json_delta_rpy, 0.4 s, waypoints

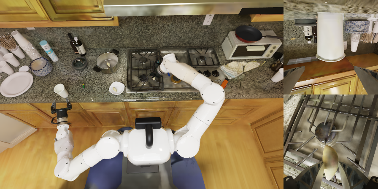R 540 -68 140, 34 29 -90, 36 -92 -16, 24. L 378 672 79, 95 29 15, -29 96 1, 84. Camera -160 18 1092, 49 1 -87, 0 -100 -2

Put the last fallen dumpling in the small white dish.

{"right": {"position": {"x": -9.1, "y": 145.7, "z": 7.7}, "rotation": {"roll": 0.6, "pitch": -3.7, "yaw": 12.3}, "grip": 0.24}, "left": {"position": {"x": 0.2, "y": 0.0, "z": -0.1}, "rotation": {"roll": 0.1, "pitch": 0.0, "yaw": -0.1}, "grip": 1.00}}
